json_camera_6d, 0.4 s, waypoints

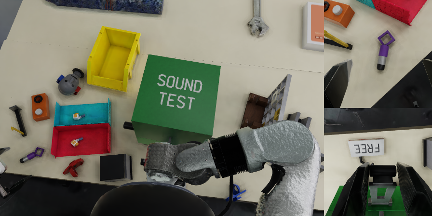R 3 157 578, 0 42 91, -98 -17 7, 28. L -362 140 630, 40 -29 87, 65 76 -5, 82. Camera 683, 0 -40 -92
{"right": {"position": [0.003, 0.157, 0.578], "rotation": [-0.190, 0.892, -0.411, -0.982, -0.174, 0.075], "gripper": 0.028}, "left": {"position": [-0.362, 0.140, 0.630], "rotation": [0.645, -0.586, -0.490, 0.650, 0.758, -0.050], "gripper": 0.082}}

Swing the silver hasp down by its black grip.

{"right": {"position": [0.005, 0.164, 0.599], "rotation": [-0.191, 0.870, -0.454, -0.981, -0.174, 0.081], "gripper": 0.023}, "left": {"position": [-0.362, 0.140, 0.630], "rotation": [0.646, -0.586, -0.490, 0.650, 0.758, -0.050], "gripper": 0.082}}
